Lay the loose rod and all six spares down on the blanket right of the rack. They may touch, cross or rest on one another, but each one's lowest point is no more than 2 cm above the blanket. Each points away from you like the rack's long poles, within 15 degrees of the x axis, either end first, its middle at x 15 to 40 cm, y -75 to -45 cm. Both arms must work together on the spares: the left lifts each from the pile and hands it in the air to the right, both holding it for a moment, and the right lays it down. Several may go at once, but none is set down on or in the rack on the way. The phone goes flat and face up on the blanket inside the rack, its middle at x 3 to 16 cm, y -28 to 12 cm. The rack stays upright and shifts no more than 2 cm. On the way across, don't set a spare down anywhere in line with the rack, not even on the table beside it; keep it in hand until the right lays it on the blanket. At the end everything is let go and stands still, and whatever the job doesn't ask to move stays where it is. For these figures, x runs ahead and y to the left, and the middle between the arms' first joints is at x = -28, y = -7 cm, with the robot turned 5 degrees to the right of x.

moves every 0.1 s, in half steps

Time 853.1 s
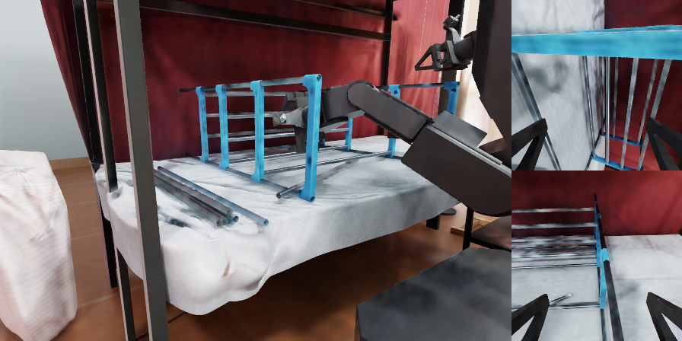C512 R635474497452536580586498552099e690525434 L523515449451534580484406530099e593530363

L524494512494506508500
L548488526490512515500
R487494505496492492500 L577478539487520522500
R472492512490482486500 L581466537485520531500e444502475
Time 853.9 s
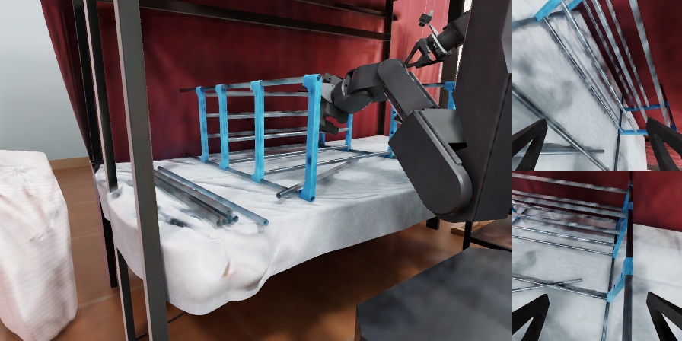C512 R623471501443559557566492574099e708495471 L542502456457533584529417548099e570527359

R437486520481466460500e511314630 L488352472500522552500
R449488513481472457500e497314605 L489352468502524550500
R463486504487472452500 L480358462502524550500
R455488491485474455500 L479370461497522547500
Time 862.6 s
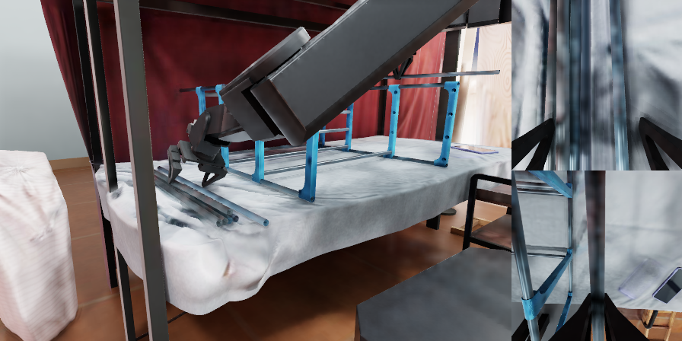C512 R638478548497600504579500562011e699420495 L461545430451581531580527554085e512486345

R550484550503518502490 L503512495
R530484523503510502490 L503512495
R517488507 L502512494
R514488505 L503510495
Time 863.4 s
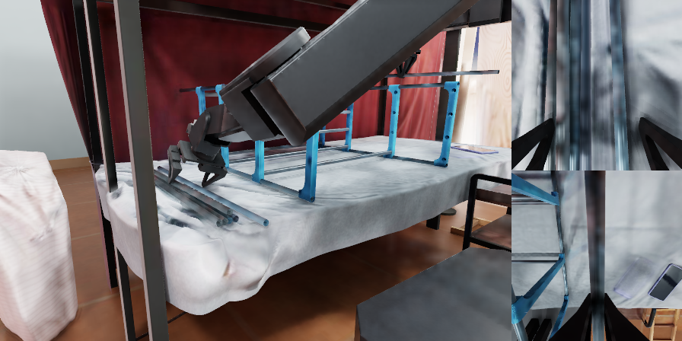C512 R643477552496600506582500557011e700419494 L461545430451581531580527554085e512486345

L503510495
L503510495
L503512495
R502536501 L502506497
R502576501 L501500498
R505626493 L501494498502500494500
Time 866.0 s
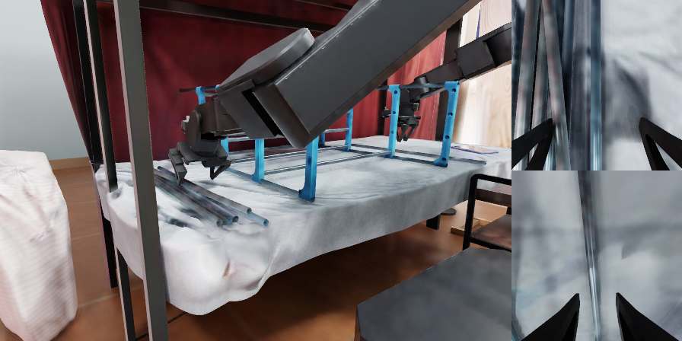C512 R651535553497600508587499549039e696448497 L466544433470585543582500557085e513486343

R576424490507518507513 L515500506
R587452483504516508517e604484463 L510498500
R595468491504514508511e594494461 L509498501
R613498496504514505516 L509498501
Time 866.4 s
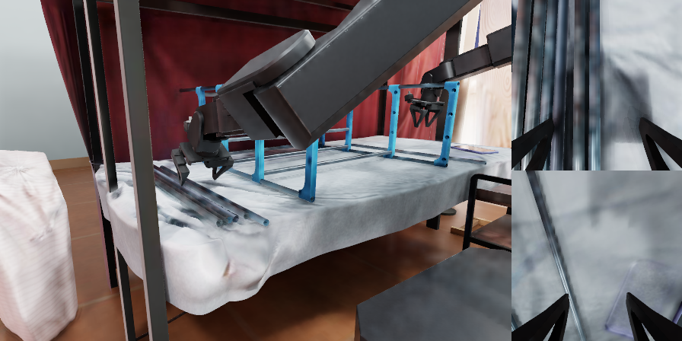C512 R670523553493599514593501537060e715442490 L467544434471585544583499557085e513487343

R629524493501512498511 L504496501
R633526498501514498515
R631520504502516501510
R642520507501518498515
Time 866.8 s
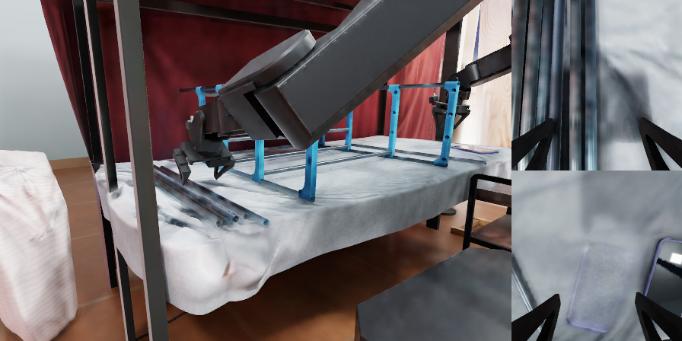C512 R694526553493598517595501531078e727441483 L468544434471585544583499556085e513487343

R649520507502520497511
R641520508503518500516e534514472
R635520506501516498511e528518478
R613518506502516497510
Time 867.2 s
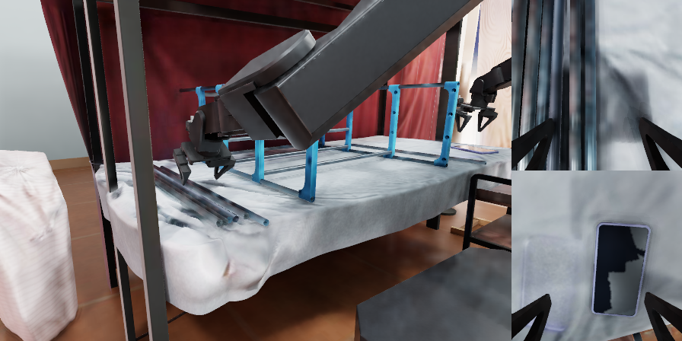C512 R719529555494598519598502522096e733442479 L468544434471585544583499556085e513487343

R594512505503514495505
R552508500501506498500
R524510497
R505508496
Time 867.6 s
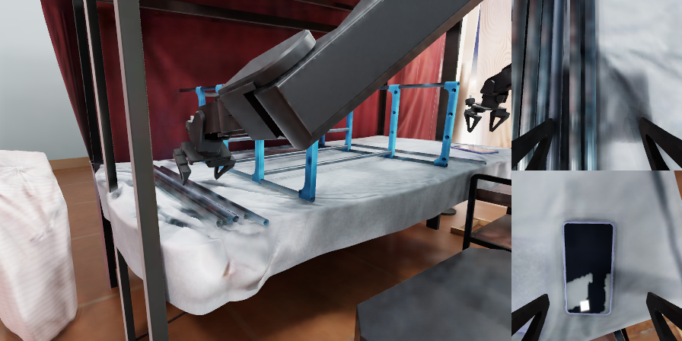C512 R728529556496598521598500518099e734443478 L468544434471585544583499556085e513487343

R501510496
R501510496
R501510496
R500508497
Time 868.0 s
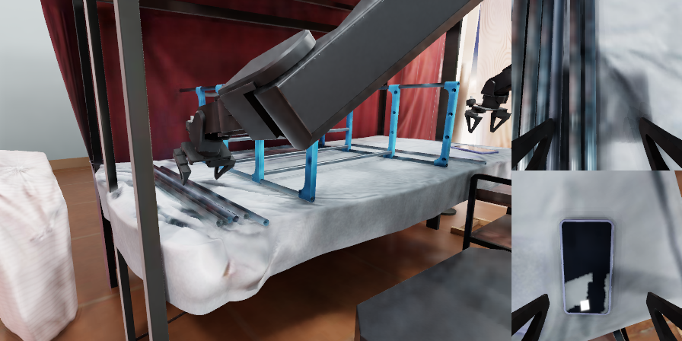C512 R728529555496598521598500518099e734443478 L468544434471585544583499556085e513487343

R496504499
R496504499
R497504500
hold
hold
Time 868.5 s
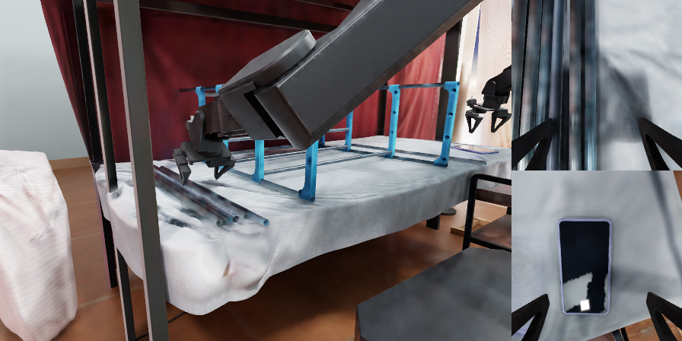C512 R729530555497598520598500517099e734443478 L468544434471585544583499556085e513487343

hold
hold
R490518500 L498506499499500502494
R483538503 L498512499499500502494
R473558503498500499500 L496518495498500503487
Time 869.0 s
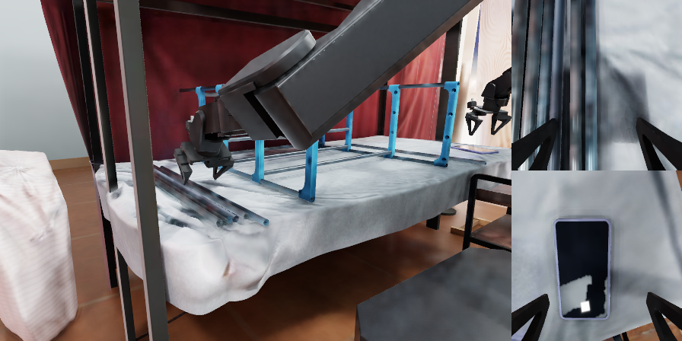C512 R729533556497598521599500516099e732445479 L468544434470585544583500556077e513487343

R463568504 L493524493496500502491
R473562500 L497530493497500500486
R488554499 L493532493496498502492
R501540498 L496530492494498501492
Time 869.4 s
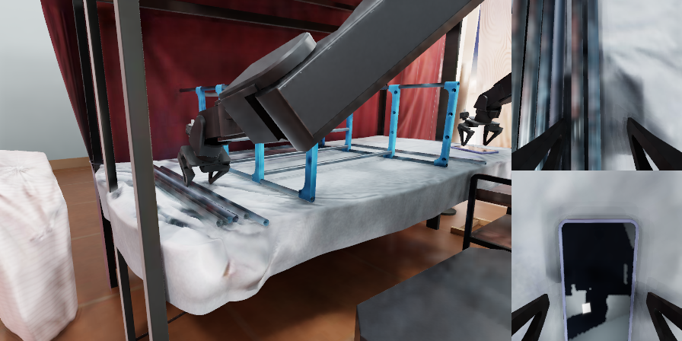C512 R724543557496598521599501517099e727451482 L467547434469584544583502555061e513487343

R504532498 L497524493
R498520499 L495516494
R496512499 L495512494
R492508497498500499461 L495512494
